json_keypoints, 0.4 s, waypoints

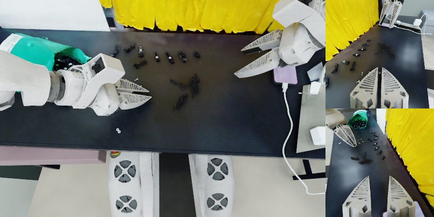R 554 -196 70, 19 46 -87, 92 -38 0, 69. L 485 77 19, 25 -62 -74, -93 -37 0, 11. Camera 236 29 549, 37 0 -93, -3 -100 -1
{"right": {"points": [530.8, -251.2, 173.8, 512.7, -178.9, 69.7, 595.1, -213.2, 69.8]}, "left": {"points": [455.0, 152.4, 107.8, 470.3, 71.7, 18.9, 499.2, 83.1, 18.9]}}

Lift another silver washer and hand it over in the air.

{"right": {"points": [530.8, -251.3, 173.7, 512.7, -179.0, 69.6, 594.9, -213.2, 69.7]}, "left": {"points": [454.7, 152.8, 106.0, 474.6, 73.9, 17.1, 495.6, 82.4, 17.1]}}
